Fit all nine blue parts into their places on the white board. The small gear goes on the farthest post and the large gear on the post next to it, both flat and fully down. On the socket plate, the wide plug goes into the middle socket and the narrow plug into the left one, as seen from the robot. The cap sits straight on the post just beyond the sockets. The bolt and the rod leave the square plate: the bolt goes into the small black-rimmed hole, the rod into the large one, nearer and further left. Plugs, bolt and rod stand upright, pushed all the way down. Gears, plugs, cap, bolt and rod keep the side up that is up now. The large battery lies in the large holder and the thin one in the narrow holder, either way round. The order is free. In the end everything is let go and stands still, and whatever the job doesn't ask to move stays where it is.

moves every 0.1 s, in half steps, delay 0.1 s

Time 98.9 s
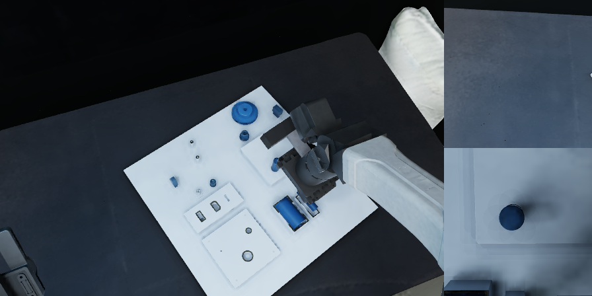C563 R545682313486597520582500558011 L426639270474569567593499537074

R505516482494500499490
R505516482494500499490
R505516482495500497490
R504512484495500497490
R505510487
R505510487
R504510488
R504510488
R504510488
R504510488
R504510488
R504510488
R504510488
R504510488
R503508486
R504508484494500499490
R504506484
R503504486
R506504485
R506502485
R506502485
R506502485
R505502487
R505502487
R504502488
R504502488
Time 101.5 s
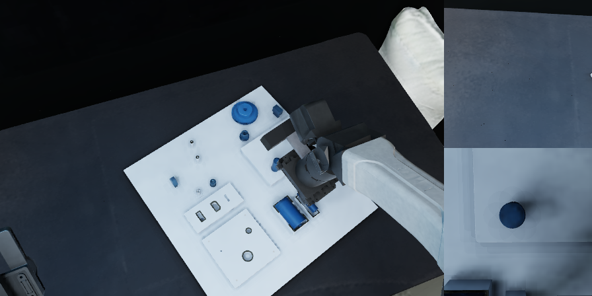C563 R545683312487597519582500558011 L426639270474569567593499537074

R504502493
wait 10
R500498500
R498500499502500501490
R500502500
hold
R502504501504500502490
R499506502
R499504502
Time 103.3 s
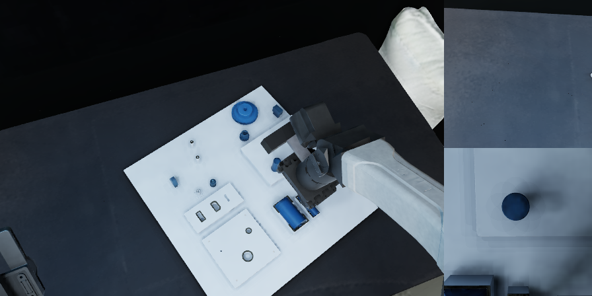C563 R545684311487598518582501558011 L426639270474569567593499537074

R498502504505500503490
R498502504505500503490
R496502503
R496502503504500505490
R497502505504500505490
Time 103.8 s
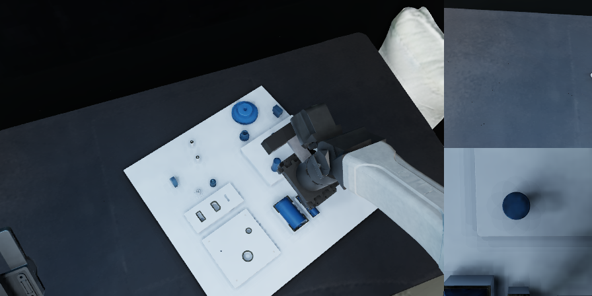C563 R545684311486597519582500558011 L426639270474569567593499537074

R495504504504500505490
R494504506504500505490
R494504506504500505490
R494504506
R494504506
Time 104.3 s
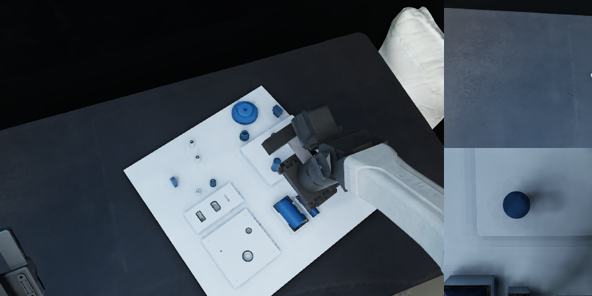C563 R545684311486597520582500558011 L426639270474569567593499537074

R494504506
R494502506
R495500504
R495500504
R495500504
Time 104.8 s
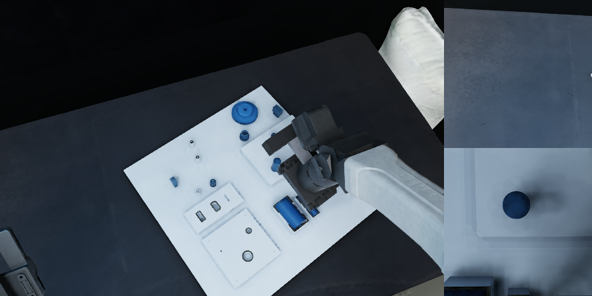C563 R545685311485597521582500558011 L426639270474569567593499537074

R495500504
R495498504
R495498504
R495498504
R496498503
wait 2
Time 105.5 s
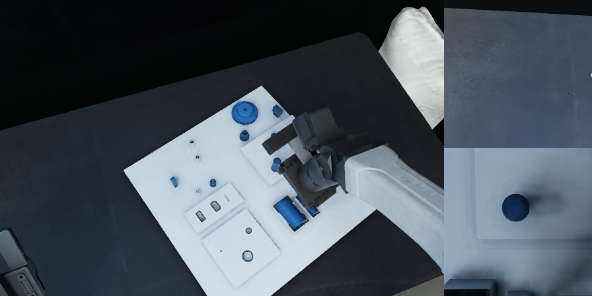C563 R545685311484596521582501558011 L426639270474569567593499537074

R498498504
R497498505502498501490
R497498505504498502490
R497498505505498503490
R497498505505498503490
R497498505505498503490
R495498504506498506490
R495498504508498507490
R498498504508498507490
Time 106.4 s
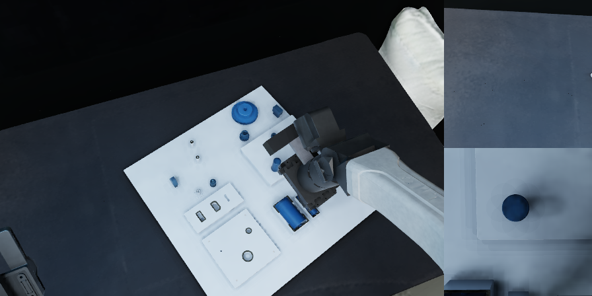C563 R545685311483596523582501558011 L426639270474569567593499537074

R498498504508498507490
R496498503507498504490
R498498504507498504490
R498498504505498503490
R496498503
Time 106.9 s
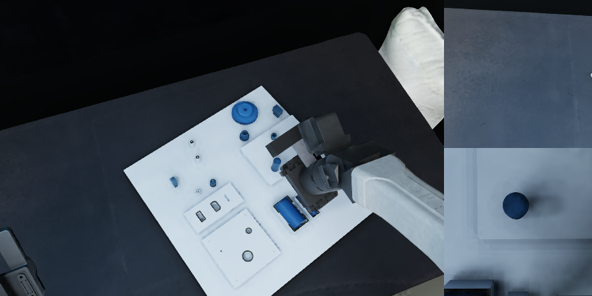C563 R545685311481595526582501558011 L426639270474569567593499537074

R496498503
R496498503
R498498504
R498498504
R496498503
R496498503
R498498504
R498498504
R498498504
R496498503
R496498503
R498498504502500501514
R498498504502500501513
R498498504502500501512
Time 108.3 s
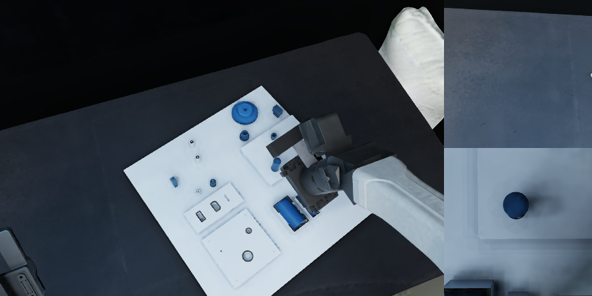C563 R544685311478594526581503558025 L426639270474569567593499537074

R503498506
R505498507
R506498506
R506498506
R506498506
R504498505
R504498505
R503498504
R503498504
R503498504
R503498504
R503498504
R503498504
R503498504
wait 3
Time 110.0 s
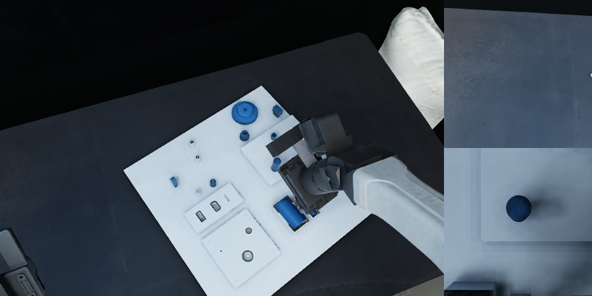C563 R544685311479594527582502558023 L426639270474569567593499537074

hold
R502482496
R504466493
R503434490
R499406493
R481404515503506506500
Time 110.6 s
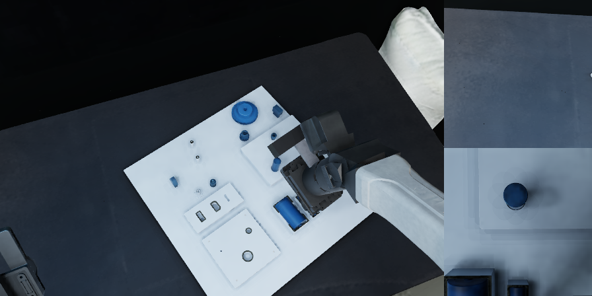C563 R546679309483595525582500558023 L426639270474569567593499537074

R467416528502512505500
R458456532496518503515
R456492526490520501515
R462518516484520500505
R470518509484520500500
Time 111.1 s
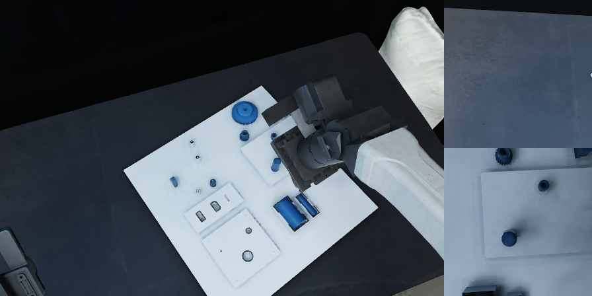C563 R540669318486595529586498551037 L426639270474569567593499537074

R471510507487516502500
R476504503491512504500
R479504498489510503500
R479506498489510503500
R477508501489510503500
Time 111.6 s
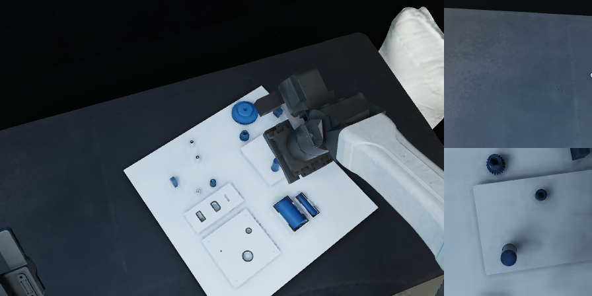C563 R538670321488595529589498545037 L426639270474569567593499537074

R478508499489510503500
R478508499489508503500
R482508495490506501500
R484506491490504501500
R489506487489504503500
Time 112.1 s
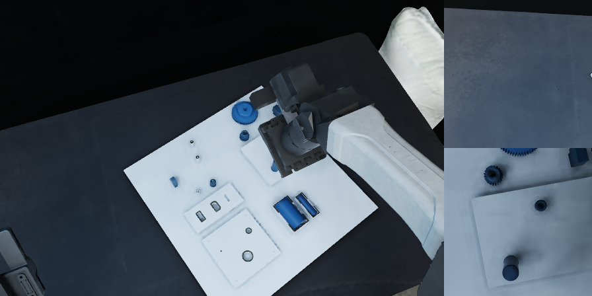C563 R536670323489595528591498542037 L426639270474569567593499537074

R488504489491502504500
R488506489491502504500
R489506487491502504500
R490504490493502505500
R490502493495500504500
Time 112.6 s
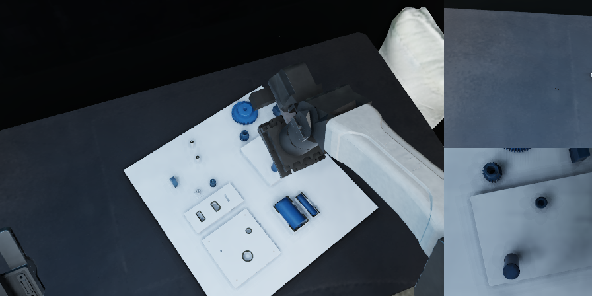C563 R536671322490596526591498541037 L426639270474569567593499537074

R491500495
R495500497
hold
hold
hold
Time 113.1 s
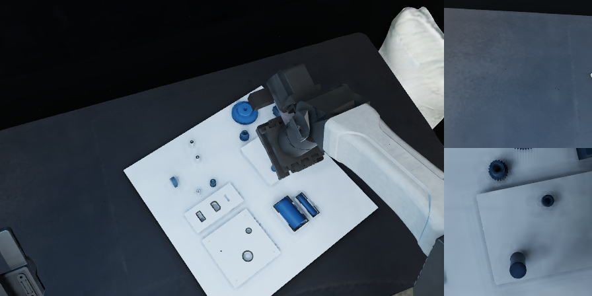C563 R535671322488596525591501541037 L426639270474569567593499537074

hold
R495514513
R488526526
R485538533
R485538533
R488526526
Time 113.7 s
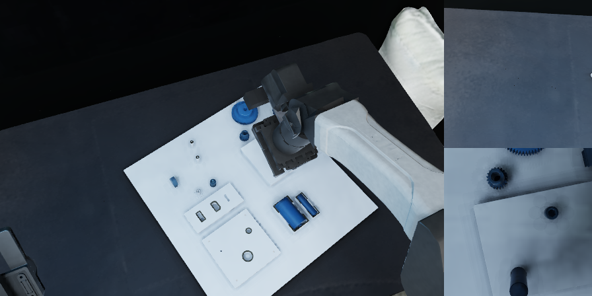C563 R533677326489597523591501541037 L426639270474569567593499537074

R489518524
R490514522
R491512520
R491514516
R491512516
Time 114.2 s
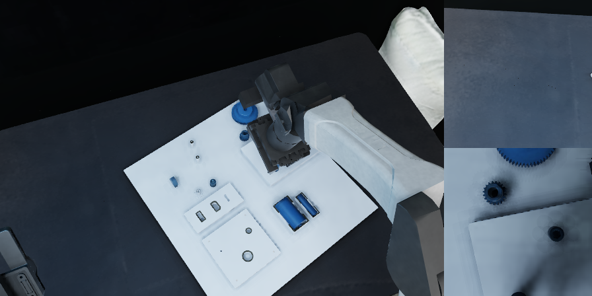C563 R531680329489597523591501541037 L426639270474569567593499537074

R492510514
R492510514
R494512515
R495510513
R495506509
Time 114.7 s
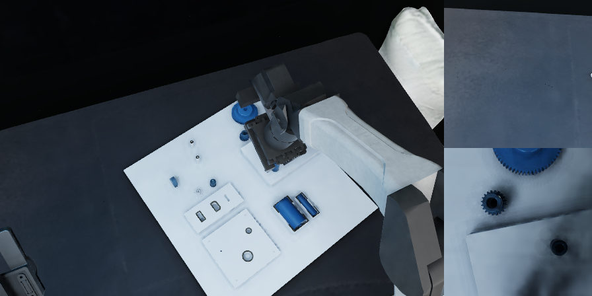C563 R530683331489597524591501541037 L426639270474569567593499537074

R496502507
R496500507
R496500507
R496500507
R498500504
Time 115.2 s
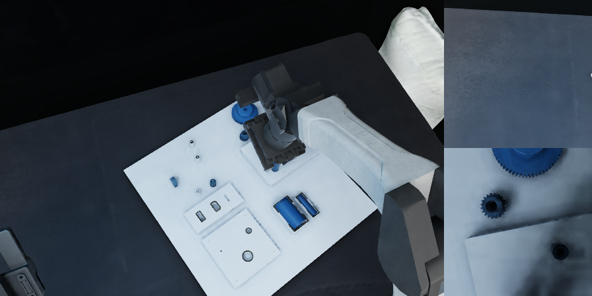C563 R530683331488596524591501541037 L426639270474569567593499537074

hold
hold
hold
R502502501500500500463
R502500501500500500463
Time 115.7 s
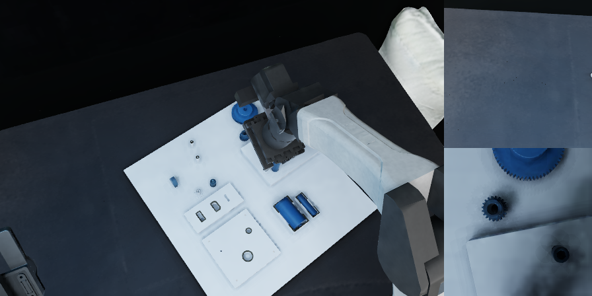C563 R530683332488596525591501541022 L426639270474569567593499537074

R502502501500500500478
R499502497500500500488
R499500497500500500488
R499502497500500500488
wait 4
R501500498
R502498496
R502494496
R501492498
R501488498
R501484498
R501478498
R500470500
R499458502
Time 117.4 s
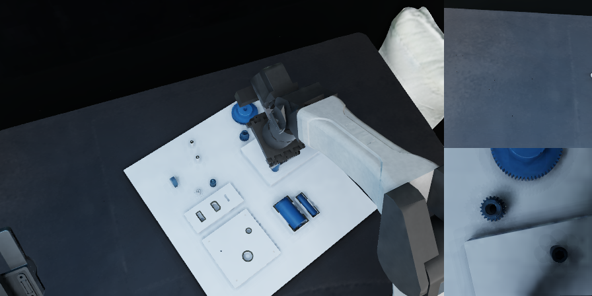C563 R530682332489596525591500541013 L426639270474569567593499537074

R498450504
R493442492
R490434481
R481440464508494507490
R474438459518486512490
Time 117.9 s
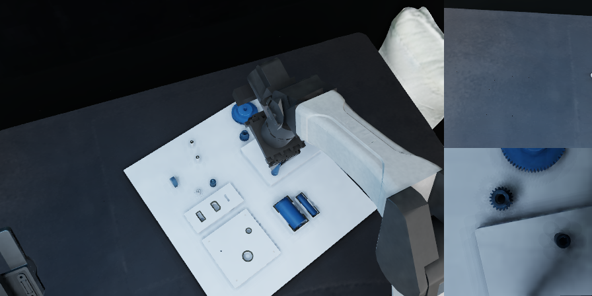C563 R528678328490597521591500542013 L426639270474569567593499537074

R472448437521480516490
R477466417517476514490
R484484421512476511490
R486490420513474509490
R487490418515472510490
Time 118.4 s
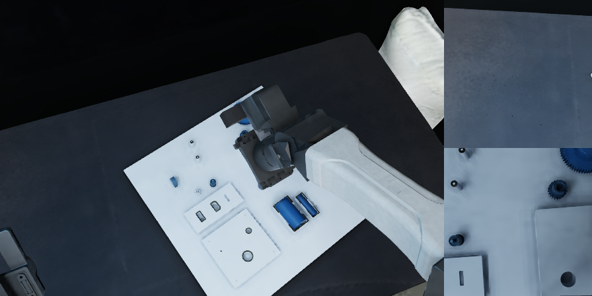C563 R521673316475591533584503554013 L426639270474569567593499537074

R490488422513474509490
R485486422515474510490
R485488423517474511490
R488492425514476508490
R490492426516476509490
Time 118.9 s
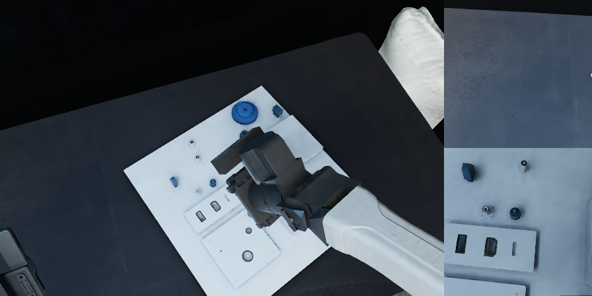C563 R515672300462585536573503569013 L426639270474569567593499537074

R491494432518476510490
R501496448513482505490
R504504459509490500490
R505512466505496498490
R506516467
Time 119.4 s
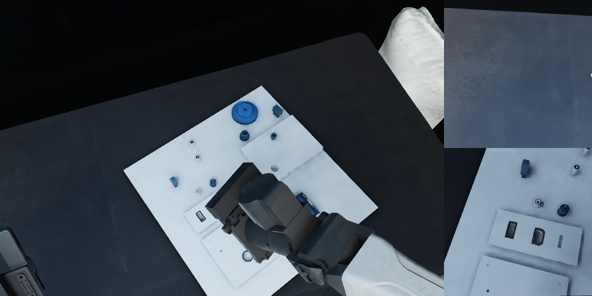C563 R511672289451579536563502578000 L426639270474569567593499537074

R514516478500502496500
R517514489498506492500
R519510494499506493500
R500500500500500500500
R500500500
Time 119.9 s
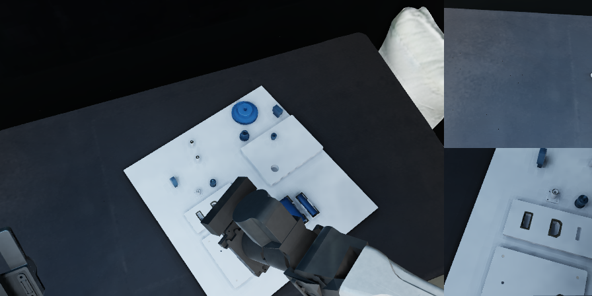C563 R510674286452580536562503578000 L426639270474569567593499537074

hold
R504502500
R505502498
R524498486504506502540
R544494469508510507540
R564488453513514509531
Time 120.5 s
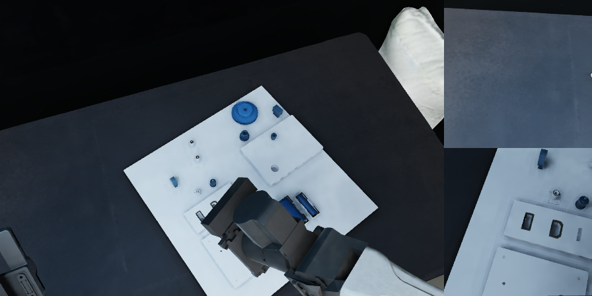C563 R512674284451579536563503578030 L426639270474569567593499537074

R570482451516516513510
R557486465513516509500
R557494470511518506500
R555500470509518505500
R554502472509516505500
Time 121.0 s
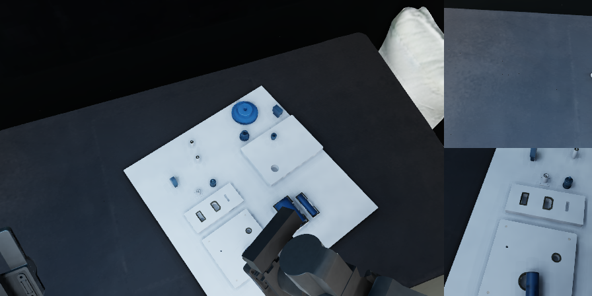C563 R522670275447571546567503574041 L426639270474569567593499537074

R545500479509516505500
R536504488506512501500
R533506490504512500500
R532508492504510497500
R530508491505510498500
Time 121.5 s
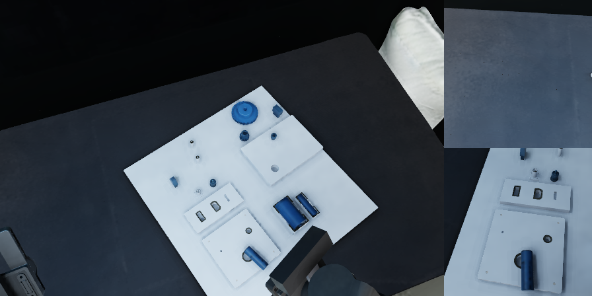C563 R527669271446567551571502571041 L426639270474569567593499537074

R527508492504510500500
R527510492503510499500
R529510493503510499500
R525510495504508497500
R520510497504506497500
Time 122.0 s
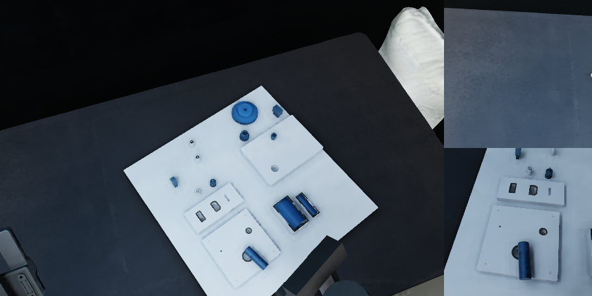C563 R530668269446564554572502569041 L426639270474569567593499537074

R515512501502506496500
R515514501500506496500
R515514501500504496500
R515512501500504496500
R512510502
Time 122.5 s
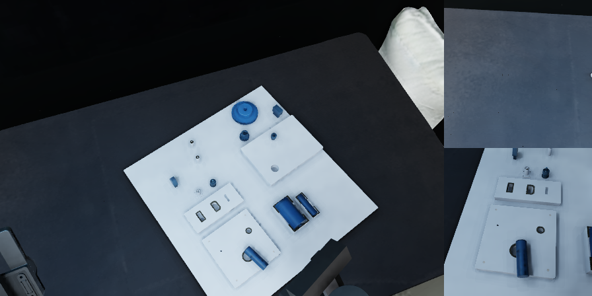C563 R531669268447564555573502568041 L426639270474569567593499537074

R508504502
R504502500
hold
hold
hold
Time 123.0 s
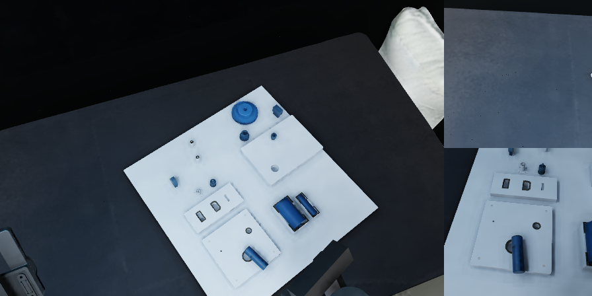C563 R532669269448564556574501568041 L426639270474569567593499537074

R491508513
R480516525500498500500
R470520534502494501500
R469532531497488496500
R466534529497486496500
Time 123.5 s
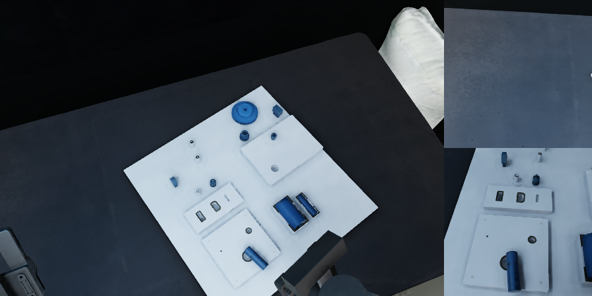C563 R528671275448562559576501565041 L426639270474569567593499537074

R464532528497486496500
R467532523497486496500
R472528521497486496500
R480518512499488497500
R485514508498490499500
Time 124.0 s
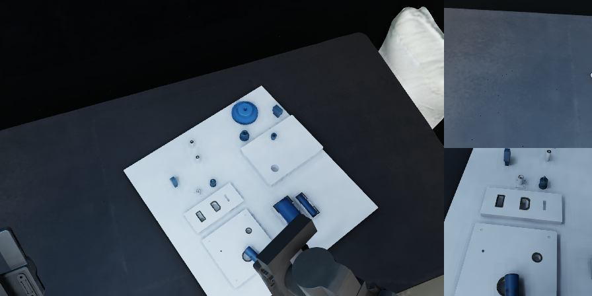C563 R522678281447564556573500569041 L426639270474569567593499537074

R485512506500492500500
R487514507500494500500
R490518506
R491512504
R491512504
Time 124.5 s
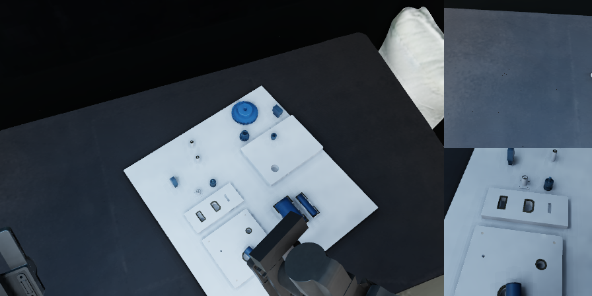C563 R520680282447564555572500569041 L426639270474569567593499537074

R490512506
R491512504
R494514503
R491514504
R491510504
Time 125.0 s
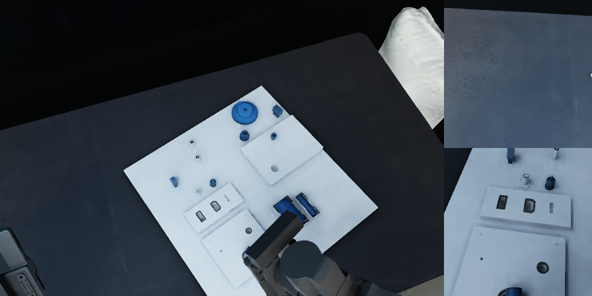C563 R519682284446564555572500570041 L426639270474569567593499537074

R495508502
R496504500
R496502500
R496502500
R496502500
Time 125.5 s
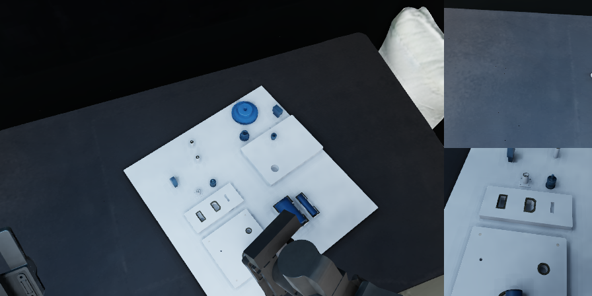C563 R519682284446564555571500570041 L426639270474569567593499537074

R497502501
hold
hold
hold
hold
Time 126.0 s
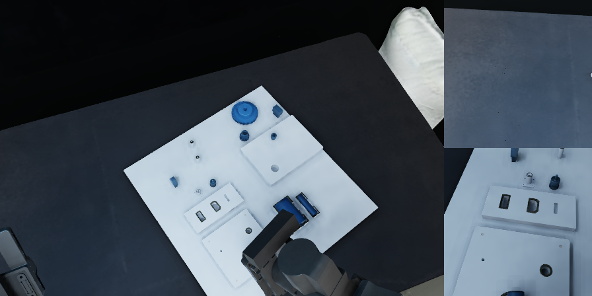C563 R518683284445564554570500571041 L426639270474569567593499537074

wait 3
R498502499
R496504498
R496506498
R497508496
R499506497
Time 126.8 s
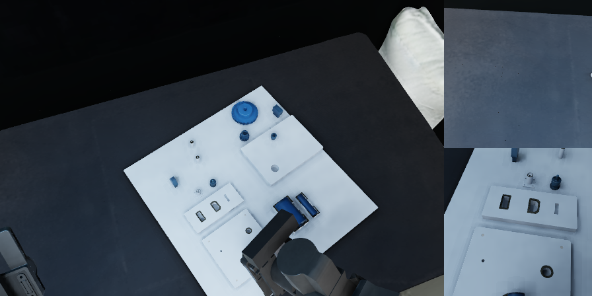C563 R518683284445564554570500571041 L426639270474569567593499537074

R499506497
R499504497
hold
hold
hold
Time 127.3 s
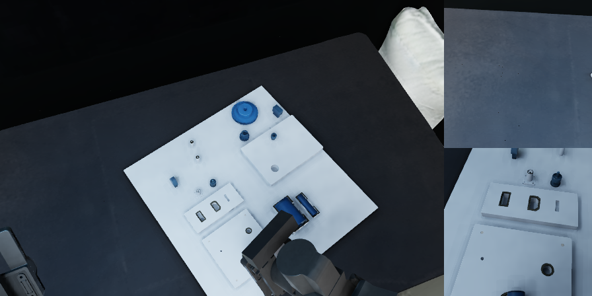C563 R518684284445564554570500571041 L426639270474569567593499537074

R496500498
hold
R498500499499500502460
R498498499499500502460
R499498497499500502476
R499498497500500500488
R498498499500500500488
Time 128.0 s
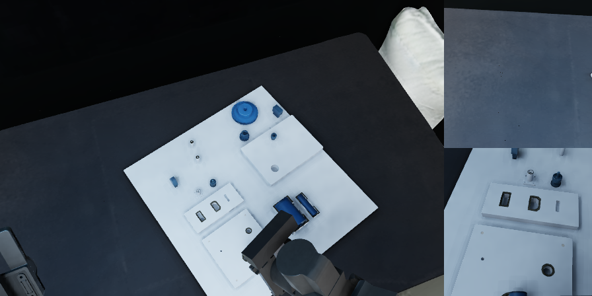C563 R518684284445564554570501571013 L426639270474569567593499537074

R500498500500500500488
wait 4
R499486502
R498472504
R496458507
R488446514
